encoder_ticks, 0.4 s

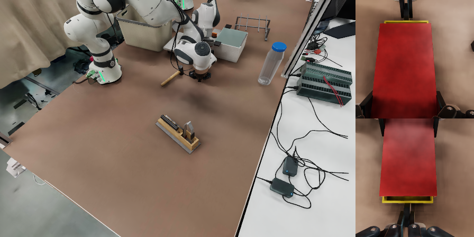R joints -14 36 29 -119 14 146 -112, 525 -306 22, -15 39 -91, 93 37 0, 9. L joints -53 62 -3 -71 -12 156 26, 475 -172 21, 13 -40 -91, -94 -33 1, 79. Camera 862 -1147 851, -31 50 -81, 88 48 -3
1893,2454,2374,694,2210,3711,772,9,1443,2752,2013,1242,1916,3826,2345,79

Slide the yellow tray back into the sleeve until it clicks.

1899,2442,2386,671,2230,3733,793,0,1443,2762,2012,1253,1917,3828,2347,39
